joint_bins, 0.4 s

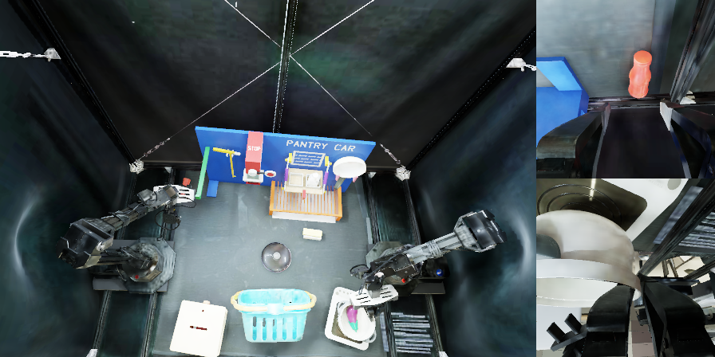R joints 18 -27 59 41 60 76, -180 -334 115, -55 -12 -82, 21 -98 1, 2. L joints 62 -15 57 31 22 130, 297 363 76, 50 -6 -87, 7 100 -3, 48. Camera -231 66 1244, 45 -4 -89, 1 -100 5

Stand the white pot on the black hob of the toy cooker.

128 128 128 128 128 128 0 135 131 128 126 120 143 207
